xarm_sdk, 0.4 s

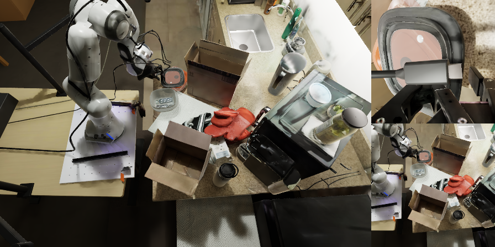R 298 381 67, 54 -1 -84, -84 0 -54, 41. Camera 390 -531 1128, 4 45 -89, 100 -9 0
arm.set_servo_cartesian([297.9, 380.5, 67.4, -147.1, -0.7, -90.3])
arm.set_gripper_position(394)

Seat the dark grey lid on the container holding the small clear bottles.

arm.set_servo_cartesian([299.0, 386.1, 62.3, -147.3, -0.2, -90.2])
arm.set_gripper_position(398)
